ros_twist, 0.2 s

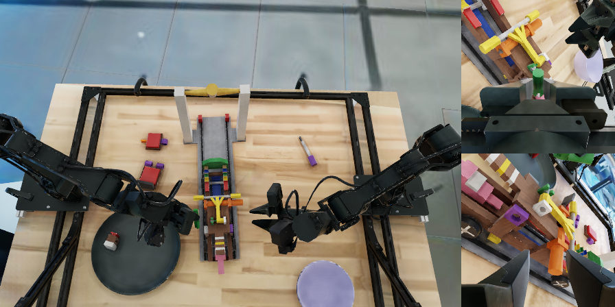R -92 -83 136, 17 87 -47, 71 23 67, 28. L -100 78 166, -1 -75 -66, -44 -59 68, 12. Camera -307 -1 1037, 40 -1 -92, 1 -100 2

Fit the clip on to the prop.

right_twist: {linear: {x: 0.000, y: 0.000, z: 0.000}, angular: {x: 0.00, y: 0.00, z: 0.00}}
right_gripper: {position: 0.029}
left_twist: {linear: {x: 0.007, y: -0.036, z: 0.010}, angular: {x: -0.12, y: -0.37, z: -0.31}}
left_gripper: {position: 0.000}
